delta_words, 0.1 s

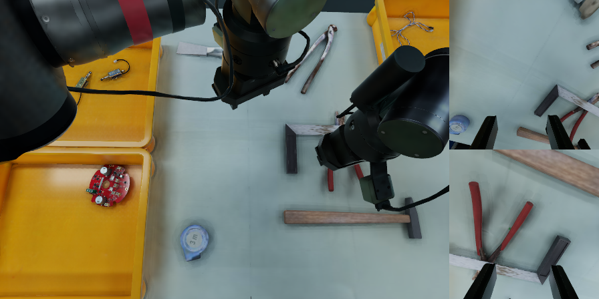R 241 525 146, -2 100 0, -95 -2 -31, 53. L 58 453 238, 4 100 -5, 89 -1 45, 53. Camera 612, 3 96 29, 100 -3 0

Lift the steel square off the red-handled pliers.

R left 11 down 4 away 7 tipaway 1 cw 4 open 1 L left 13 down 3 away 1 tipnear 2 cw 8 open 1
